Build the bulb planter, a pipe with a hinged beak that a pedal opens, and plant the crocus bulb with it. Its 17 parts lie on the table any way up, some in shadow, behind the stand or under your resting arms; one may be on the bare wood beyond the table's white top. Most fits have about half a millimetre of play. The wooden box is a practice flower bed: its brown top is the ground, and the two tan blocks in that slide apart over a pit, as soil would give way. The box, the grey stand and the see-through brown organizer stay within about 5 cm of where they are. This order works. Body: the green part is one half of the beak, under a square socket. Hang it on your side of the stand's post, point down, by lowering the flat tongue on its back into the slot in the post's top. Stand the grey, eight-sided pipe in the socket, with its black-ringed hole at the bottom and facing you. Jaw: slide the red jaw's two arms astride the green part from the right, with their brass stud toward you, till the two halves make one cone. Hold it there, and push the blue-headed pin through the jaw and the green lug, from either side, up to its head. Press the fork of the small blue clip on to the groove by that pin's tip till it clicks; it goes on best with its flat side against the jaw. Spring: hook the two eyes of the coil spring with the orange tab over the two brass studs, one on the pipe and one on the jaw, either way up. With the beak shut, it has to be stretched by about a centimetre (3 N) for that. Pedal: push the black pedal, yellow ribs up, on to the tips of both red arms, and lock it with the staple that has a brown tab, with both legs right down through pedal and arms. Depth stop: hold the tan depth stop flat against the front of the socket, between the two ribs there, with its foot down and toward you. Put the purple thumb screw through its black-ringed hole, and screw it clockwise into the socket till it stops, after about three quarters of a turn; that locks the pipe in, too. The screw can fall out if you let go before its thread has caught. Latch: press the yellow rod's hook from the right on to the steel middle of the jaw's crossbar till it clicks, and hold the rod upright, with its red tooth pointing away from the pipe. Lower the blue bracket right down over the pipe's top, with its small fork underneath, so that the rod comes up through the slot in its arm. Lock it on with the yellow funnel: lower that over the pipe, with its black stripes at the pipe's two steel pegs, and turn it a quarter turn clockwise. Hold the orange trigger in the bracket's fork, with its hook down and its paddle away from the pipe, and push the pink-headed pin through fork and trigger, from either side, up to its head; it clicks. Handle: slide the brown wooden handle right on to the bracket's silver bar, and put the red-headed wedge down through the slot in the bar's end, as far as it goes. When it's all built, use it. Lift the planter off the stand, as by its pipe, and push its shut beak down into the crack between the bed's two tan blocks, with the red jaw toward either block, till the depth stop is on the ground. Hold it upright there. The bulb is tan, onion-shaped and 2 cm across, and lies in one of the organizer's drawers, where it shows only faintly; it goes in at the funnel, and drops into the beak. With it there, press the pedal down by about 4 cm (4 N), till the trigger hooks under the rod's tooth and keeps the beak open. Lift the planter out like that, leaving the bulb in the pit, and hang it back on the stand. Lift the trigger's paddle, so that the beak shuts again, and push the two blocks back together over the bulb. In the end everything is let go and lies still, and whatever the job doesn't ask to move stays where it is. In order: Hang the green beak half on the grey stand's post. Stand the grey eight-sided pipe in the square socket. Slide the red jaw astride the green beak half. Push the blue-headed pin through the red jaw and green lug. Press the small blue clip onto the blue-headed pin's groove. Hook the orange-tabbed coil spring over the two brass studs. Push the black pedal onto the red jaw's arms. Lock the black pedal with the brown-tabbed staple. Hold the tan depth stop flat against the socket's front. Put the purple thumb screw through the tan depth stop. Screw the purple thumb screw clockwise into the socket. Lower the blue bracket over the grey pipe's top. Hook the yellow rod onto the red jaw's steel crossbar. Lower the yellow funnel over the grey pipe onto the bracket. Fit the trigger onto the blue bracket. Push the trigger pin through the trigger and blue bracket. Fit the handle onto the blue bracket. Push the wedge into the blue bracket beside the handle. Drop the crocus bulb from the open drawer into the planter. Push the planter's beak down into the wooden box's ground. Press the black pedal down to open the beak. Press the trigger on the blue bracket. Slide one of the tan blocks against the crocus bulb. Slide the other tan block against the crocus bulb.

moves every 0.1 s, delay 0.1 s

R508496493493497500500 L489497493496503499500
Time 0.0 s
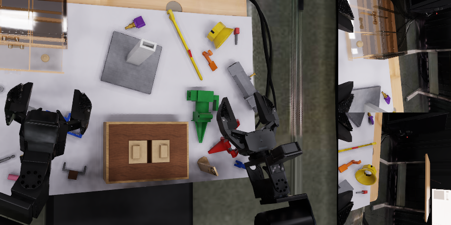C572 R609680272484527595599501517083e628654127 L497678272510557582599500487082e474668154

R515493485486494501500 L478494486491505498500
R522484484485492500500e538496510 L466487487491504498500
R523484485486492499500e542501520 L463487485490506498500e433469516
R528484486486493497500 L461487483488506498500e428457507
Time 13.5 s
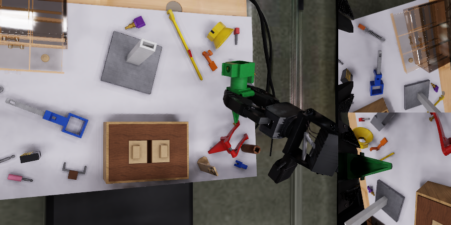C572 R596666273464577553407472477040e685594192 L458667247540586533589473464082e427615156

R460467530508494504490
R469478523505495501490
R481487515503497500490
R488492511
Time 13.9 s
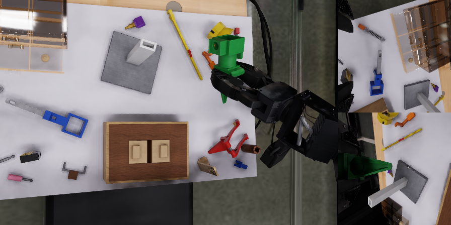C572 R583656281457571556410471468040e679578204 L458667247540586533589473464082e427615156

R490493509501499500490
R491493508
R493494506501499500490
R494495505
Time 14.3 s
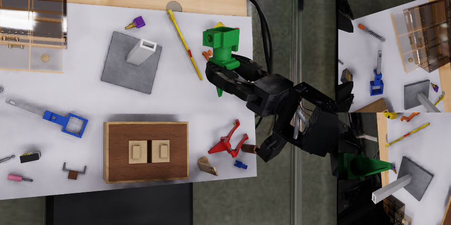C572 R579654284457571556410471467040e675573208 L458667247540586533589473464082e427615156

R494495505501499500490
R494495506
R495495506
R496496504
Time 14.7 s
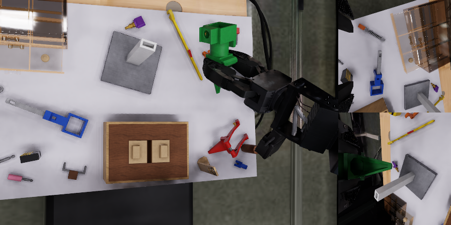C572 R577652285456571556410472466040e674572210 L458667247540586533589473464082e427615156

R498498502
hold
hold
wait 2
L514501507502500495480
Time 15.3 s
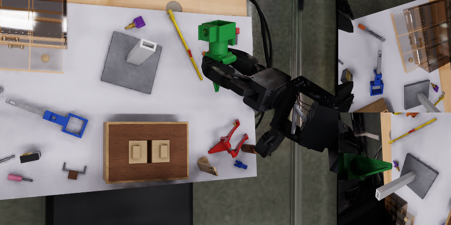C572 R577652286456570556410472466040e673571211 L458667247540586533589473464082e427615156

L528502514504500491480
L534504515504500489482
L534503514504500489489e500497499
L534501513503499490500e499496500
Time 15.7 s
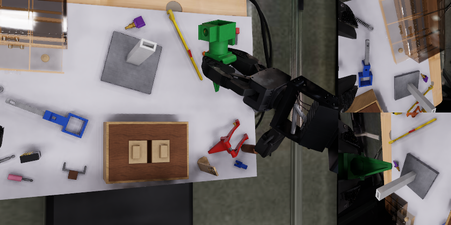C572 R577652286456570556410472466040e673571211 L470667254551577539585463461062e427616156

L534502511502499490500
L536499510502500490500
L536497510502500490500
L536496511502500490500
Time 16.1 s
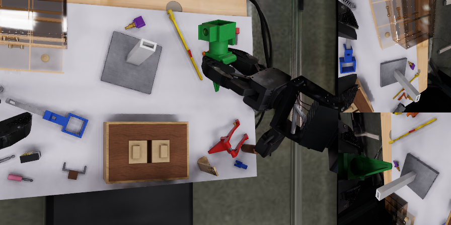C572 R577652286456570556410472466040e673571211 L483666259560567543579453461062e427615158

L536496510501500490500
L536494510501501490500
L536493510501501491500
L535493511500500492500
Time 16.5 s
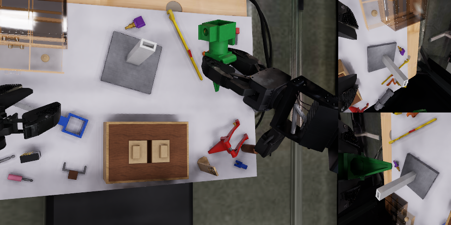C572 R577652286456570556410472466040e673571211 L497664264569558544573444460062e426614163

L536493510500501492500
L535493510500501491500
L535492510499501492500
L535492511499501492500
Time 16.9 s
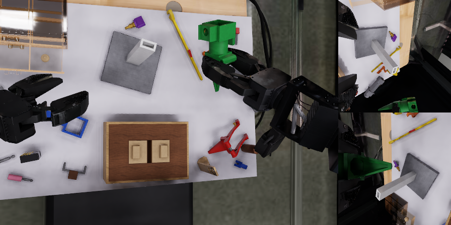C572 R577652286456570556410472466040e673571211 L511661269575549544565436460062e424610171

L534491512499501493500
L534492510499502493500
L534492510498502494500
L533493510498501494500
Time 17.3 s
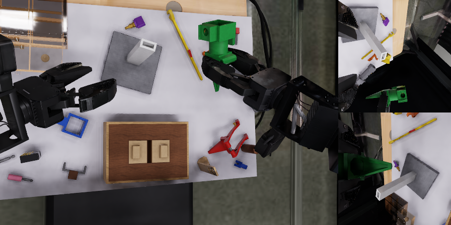C572 R577652286456570556410472466040e673571211 L524656275580541543558429459062e424603184

L532492512498501495500
L533492511497502495500
L533490512497502495500
L532489513498501495500
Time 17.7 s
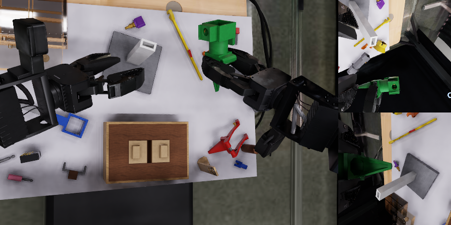C572 R577652286456570556410472466040e673571211 L537652281584536540552424460062e427596199

L532488513498501495500
L532488512497501496500e518483533
L532487512497501496500e520484532
L531487512498502497500
